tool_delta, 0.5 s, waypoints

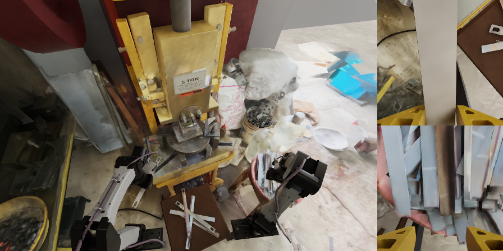R 503 952 346, 4 100 5, 94 -2 -35, 38. L -237 765 265, 1 100 4, 93 1 -36, 21. Camera 1603, -2 77 64, 100 3 0

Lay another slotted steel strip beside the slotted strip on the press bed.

R500500500 L595447512500495444479
